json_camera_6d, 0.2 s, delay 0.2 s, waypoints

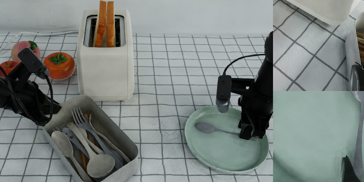R 241 86 636, -7 73 68, 26 -65 71, 22. L -183 36 634, 51 27 82, 62 54 -57, 2. Camera 520, 2 -73 -68
{"right": {"position": [0.241, 0.086, 0.636], "rotation": [-0.962, -0.232, 0.145, 0.264, -0.648, 0.715], "gripper": 0.022}, "left": {"position": [-0.183, 0.036, 0.634], "rotation": [0.590, -0.800, -0.110, 0.623, 0.537, -0.568], "gripper": 0.002}}

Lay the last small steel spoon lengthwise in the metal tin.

{"right": {"position": [0.238, 0.094, 0.644], "rotation": [-0.960, -0.240, 0.145, 0.270, -0.657, 0.704], "gripper": 0.024}, "left": {"position": [-0.183, 0.036, 0.634], "rotation": [0.590, -0.800, -0.110, 0.624, 0.537, -0.568], "gripper": 0.000}}
